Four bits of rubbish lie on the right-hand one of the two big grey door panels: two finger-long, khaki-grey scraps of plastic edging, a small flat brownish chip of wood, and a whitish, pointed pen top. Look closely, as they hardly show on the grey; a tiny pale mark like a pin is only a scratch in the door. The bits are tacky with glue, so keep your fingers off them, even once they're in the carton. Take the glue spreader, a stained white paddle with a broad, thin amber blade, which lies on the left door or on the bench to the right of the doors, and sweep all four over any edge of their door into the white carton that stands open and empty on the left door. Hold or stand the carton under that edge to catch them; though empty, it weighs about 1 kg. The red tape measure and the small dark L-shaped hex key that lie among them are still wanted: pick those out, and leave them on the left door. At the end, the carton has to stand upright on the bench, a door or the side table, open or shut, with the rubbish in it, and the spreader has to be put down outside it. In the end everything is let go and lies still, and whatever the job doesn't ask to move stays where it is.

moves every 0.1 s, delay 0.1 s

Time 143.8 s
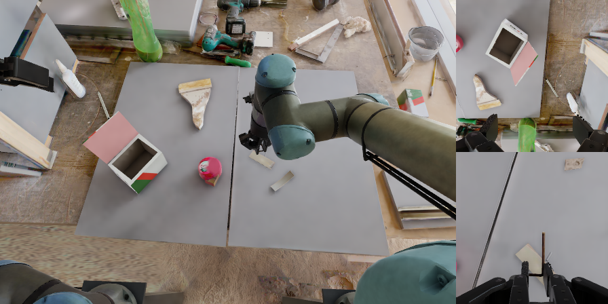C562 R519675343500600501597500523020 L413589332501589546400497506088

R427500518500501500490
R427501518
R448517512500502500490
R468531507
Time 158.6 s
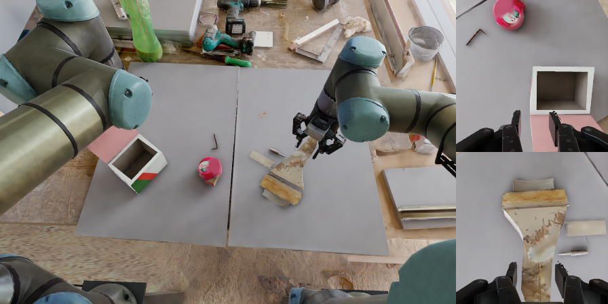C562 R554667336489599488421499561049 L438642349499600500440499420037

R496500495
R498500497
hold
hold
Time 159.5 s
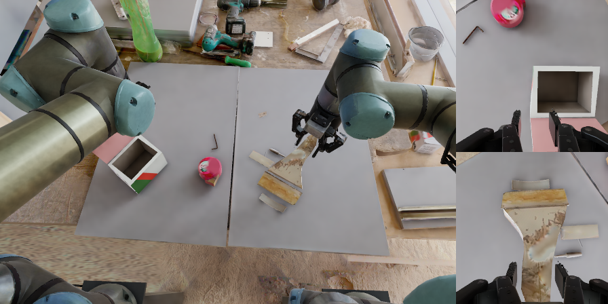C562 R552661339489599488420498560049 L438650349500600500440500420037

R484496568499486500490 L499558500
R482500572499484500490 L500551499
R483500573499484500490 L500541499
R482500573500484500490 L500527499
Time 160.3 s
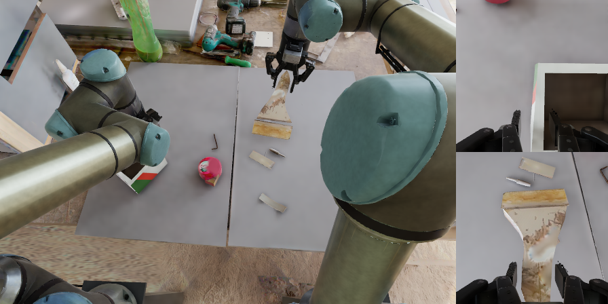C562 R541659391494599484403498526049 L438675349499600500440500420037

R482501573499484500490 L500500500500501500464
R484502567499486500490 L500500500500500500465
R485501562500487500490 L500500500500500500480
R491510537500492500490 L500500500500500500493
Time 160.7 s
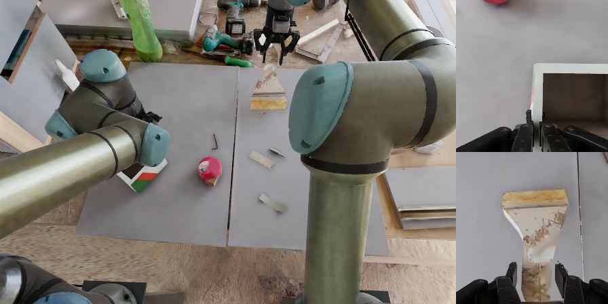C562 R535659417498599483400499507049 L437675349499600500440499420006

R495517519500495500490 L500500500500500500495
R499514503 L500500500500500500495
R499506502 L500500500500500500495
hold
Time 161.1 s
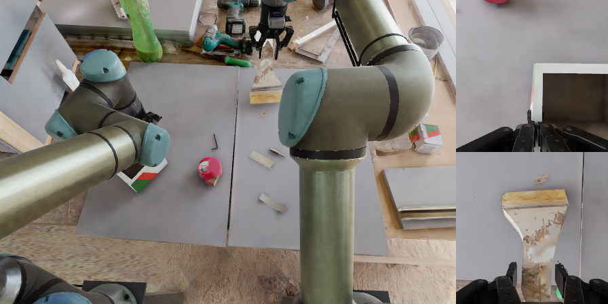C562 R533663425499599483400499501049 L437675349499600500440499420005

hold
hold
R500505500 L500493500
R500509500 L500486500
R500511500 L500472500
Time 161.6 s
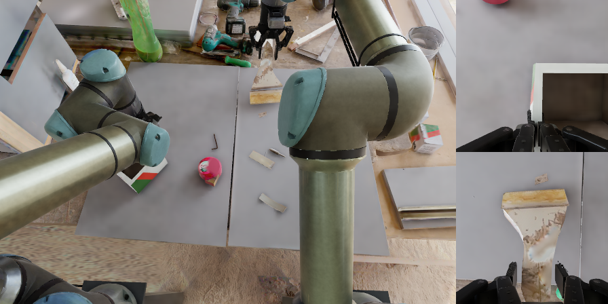C562 R533664425499599483400499501049 L437674349499600500440499420005

R500511500 L500463501
R500508500502500500490 L505456492501494499495
R500505499504500500490 L510456482500488499495
R501501493504501500490 L519473463500475499495
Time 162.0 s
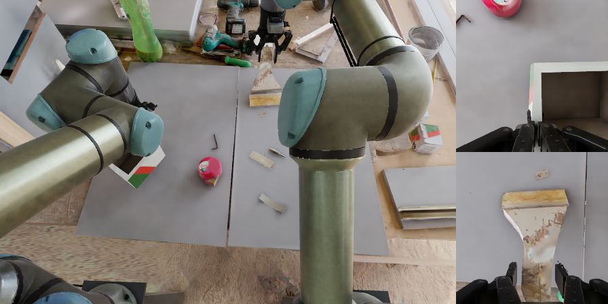C562 R533667425499599485400499501049 L438661347500600500443500418005

R501499489 L524490452499467499495
R503499479 L528503442499462499495
R504498473501501500490 L529502443499462498495
R504498466 L529502443500462498495
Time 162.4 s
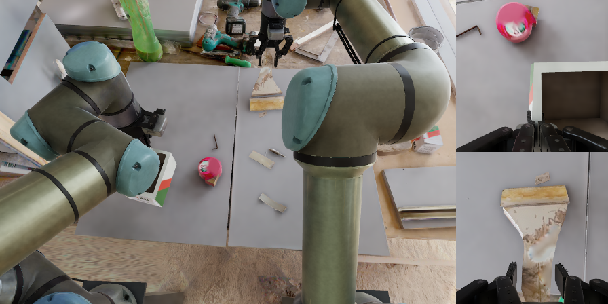C562 R533668420499599487400499501049 L447657330501600499481499402005

R505498466502502500490 L528502443500462498495
R505498465502503500490 L528502443499462499495
R506498464502504500490 L528502443499462499495
R509499463501506500490 L529502443499462499495
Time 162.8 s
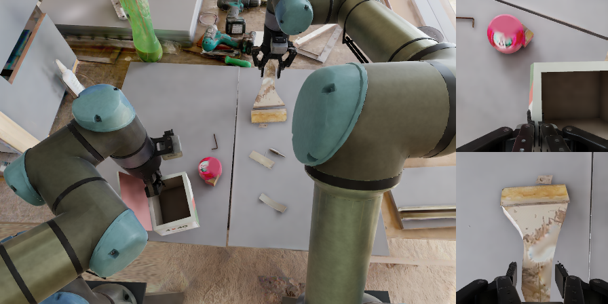C562 R535668407499599489400499504049 L457658309504600500530499405005

R511498463501508500490 L528502443500462499495
R513498463501511500490 L528502443499462498495
R512498463502512500490 L528502444499462498495
R512499462502514500490 L528502444499463498495
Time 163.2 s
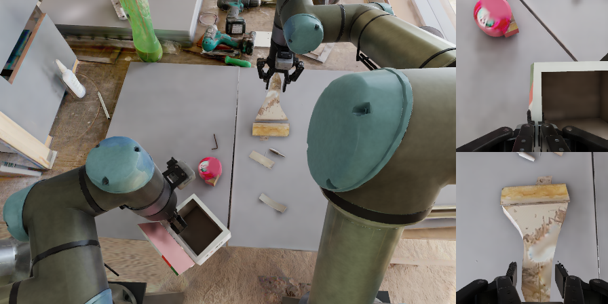C562 R538668393498600491401499515049 L467658287505600501571497430005

R511498461502515500490 L528502444500463499495
R506499462501512500490 L528502444500462499495
R501499463501508500490 L528502444499461499495
R490499469501497500490 L529518458499472499495
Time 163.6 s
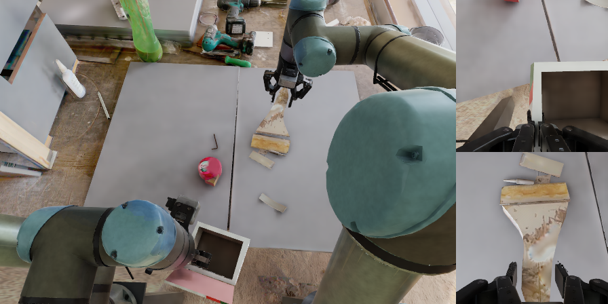C562 R541667379497600493405499530049 L477659267506600503596495471005

R482499474501489500490 L530533473500482499495
R477499479501483500490 L528547491501494500495
R478499480501482500490 L527548496
R479499479501482500490 L525551500
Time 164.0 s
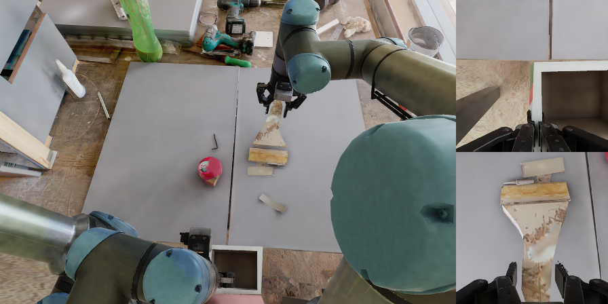C562 R535667370498600493402499518049 L488671257506600504600494493005

R480499478501482500490 L526550500
R483500474501483500490 L525550500
R485499472501484500490 L525550501
R492500467501488500490 L527543505
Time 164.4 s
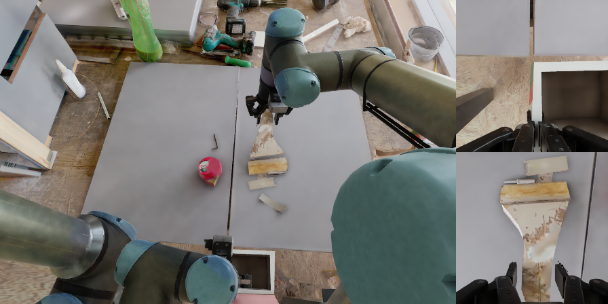C562 R527667361499600494400499495049 L497690256506600504600494492005

R498499466501492500490 L529535509
R509499465502500500490 L531518514
R515499467502506500490 L529508517
R521499470501513500490 L524500515
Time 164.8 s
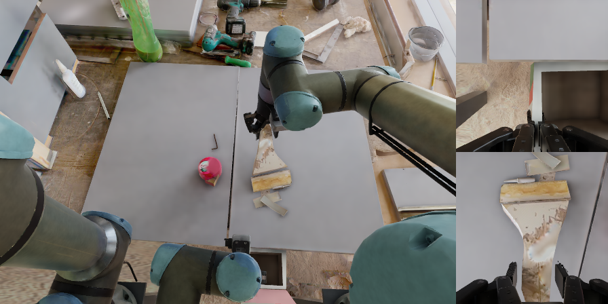C562 R527667349499600496401499488049 L507701260506600504600495492005

R522499474501516500490 L517500512
R520499476501516500490 L508500506
R516500475501514500490 L504500503
R511500480501509500490
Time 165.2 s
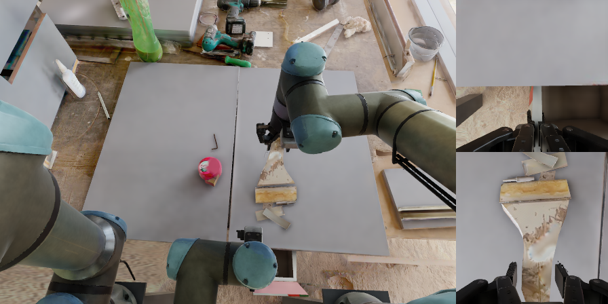C562 R534667339499600497400499506049 L513701263506600504600494492005

R507500484501506500490
R503499492
R501500496
hold
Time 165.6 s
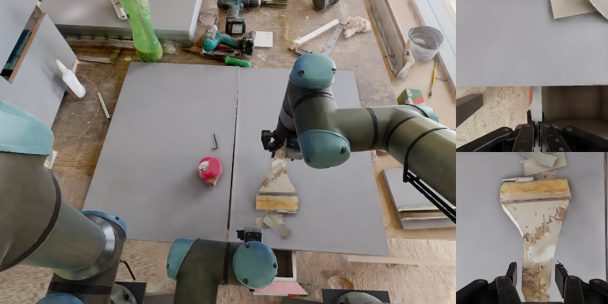C562 R537667334499600498401499513049 L513701263506600504600495492005

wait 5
R500499495 L498500498
R500497490502500500490 L496500495
R500497485 L497499496
R500498484 L500499498
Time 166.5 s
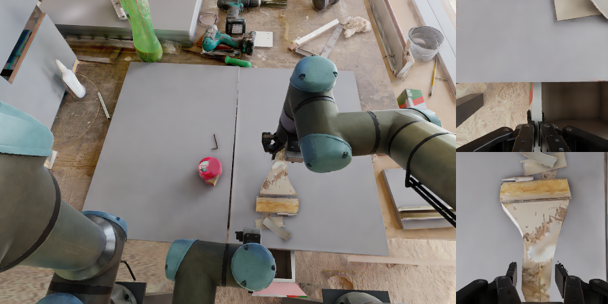C562 R537667331499600499401499513049 L512701263506600504600495492005

R499500483
R499500483
R499500483501501500490
R499499483
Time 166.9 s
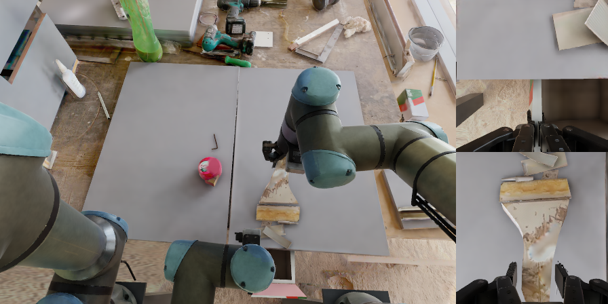C562 R537667325499600500401499513049 L512701262506600504600495492005

R499499483
R499499483
R499500482
R499500482 L502500500
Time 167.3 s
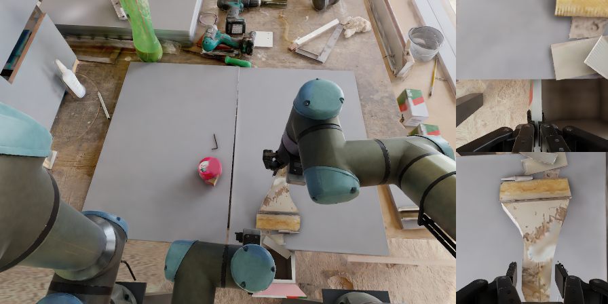C562 R536667319499600500401499514049 L512701262506600504600494492005

R499500482501500500490 L504500500
R499499483 L506500500
R499499483 L506500500
R499500483 L507500500
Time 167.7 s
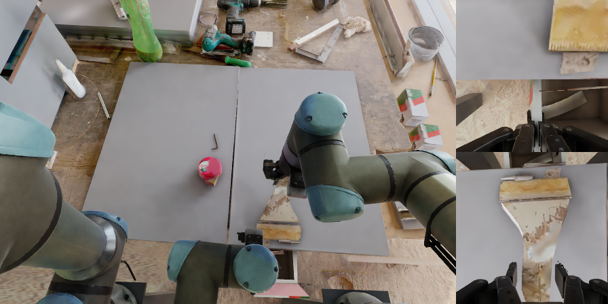C562 R536667313499600501401499514049 L514701262506600504600494492005

R499500485 L504500500
R499500487 L502501500
R499499493
R499500496
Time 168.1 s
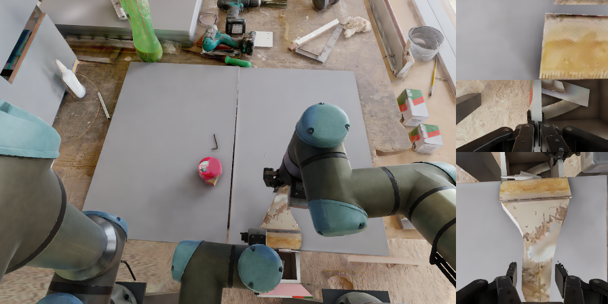C562 R536667308499600501401499514049 L516701262506600504600494492005

hold
hold
hold
hold
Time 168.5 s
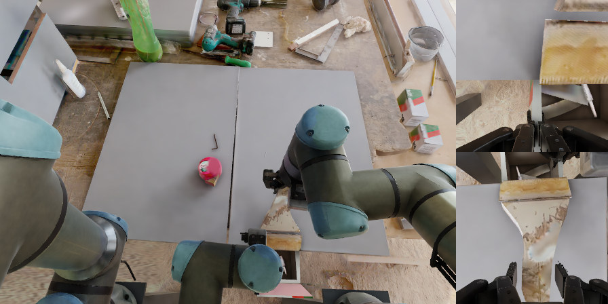C562 R535667307499600501401499514049 L516701262506600504600494492005

hold
hold
hold
R500493503
R500486506
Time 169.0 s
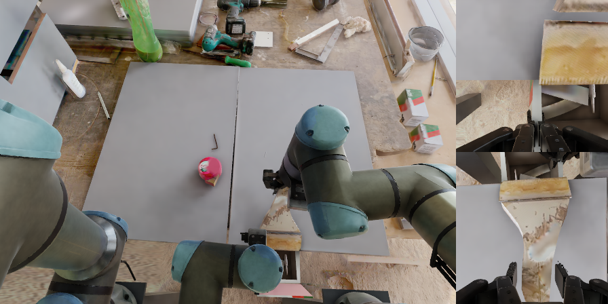C562 R535667307499600501401499514049 L516701262506600504600494492005

R500496516490500501490 L495500495
R500511523480500502490 L489500491
R500527530469499503490 L478498484
R500530530467499504490 L472495480
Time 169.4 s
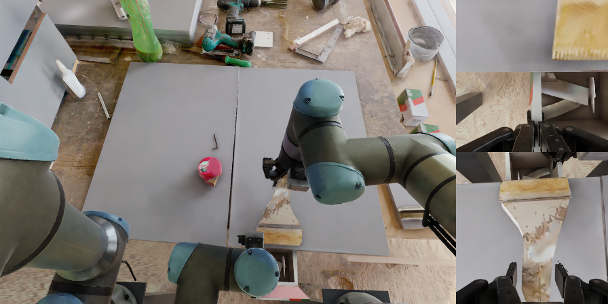C562 R535667313497599485401499514049 L513701260506600504600495492005

R501533525473499503490 L465480484
R501534517480499502490 L463466492
R500527508491499501490 L461454499
R500520504496500501490 L461452500
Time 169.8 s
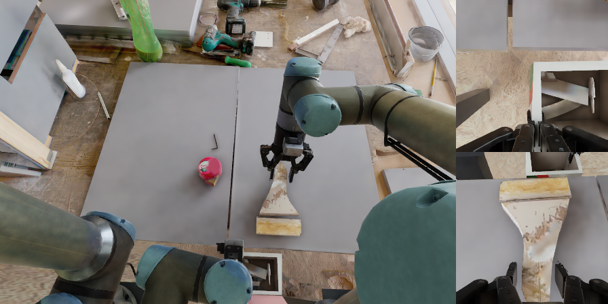C562 R536679321494589455401500513049 L500693256506600504600495492005

R500509501 L461450501
R500504500 L462451502
L462454508
L462456515
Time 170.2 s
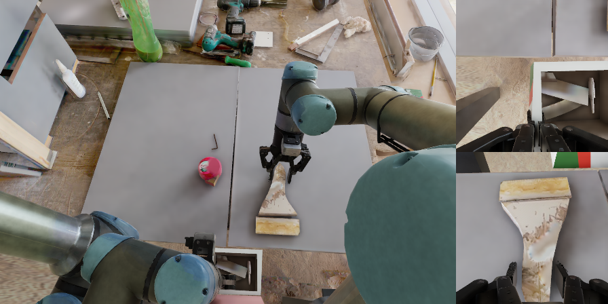C562 R536682321494588454401500513049 L485675257505600504600495492005

L464474537500499500495
L468489554
L469501567501499502495
L470500566
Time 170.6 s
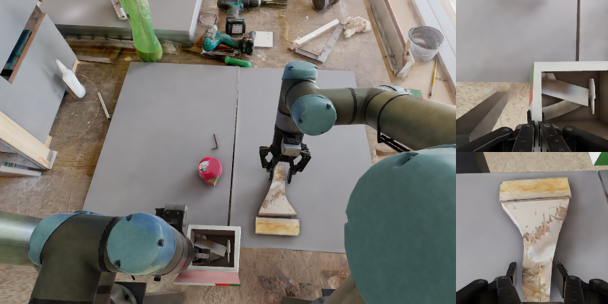C562 R536682321494588454401500513049 L473667271505600504600495493005

L473500561
L475501555500500501495
L485510535
L491519520
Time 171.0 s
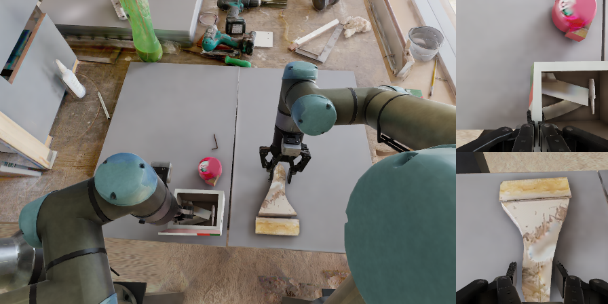C562 R536682321493588453401500513049 L463668293504600505600497493005

L498520505
L498515502
L501507500
L500503500
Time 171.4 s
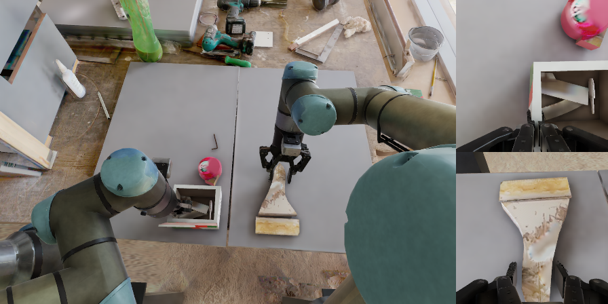C562 R536682321493588454401500513049 L462674296503600505600497493005

hold
hold
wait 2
R500500500500500500524 L500500499500500500517
R500501500500500500524 L500500499500500500517
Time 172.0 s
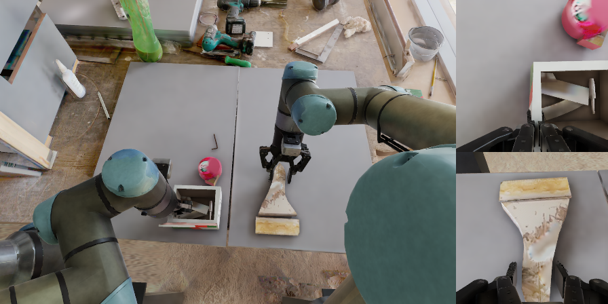C562 R536682321493588454401500513049 L462674296503600505600497493005

R500500500500500500524 L500499500501500500517
R500499500500500500518 L499499500500500501507
R500491500500500500507 L499493500
R500484500 L500487500
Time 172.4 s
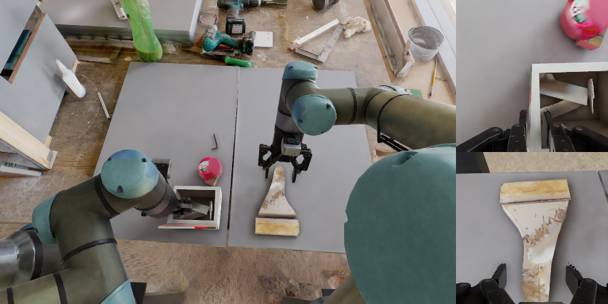C562 R536682321493588453401500513073 L462673296503600505600497493022

R500469500 L501473501
R500460500 L502464502
R500454501 L510452504
R500455500 L517449505
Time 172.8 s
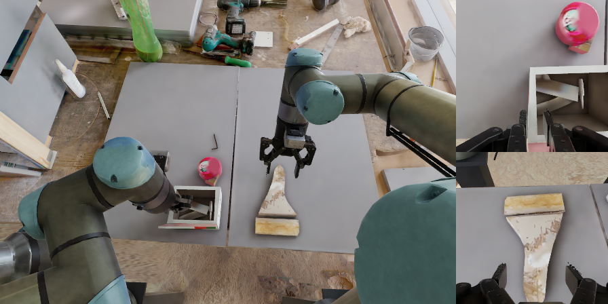C562 R536671321493588453401500513073 L463663297503600505600498493022

R500466500 L520452506
R500475500 L518459505
R500489500 L512472504
R500495500 L509480502
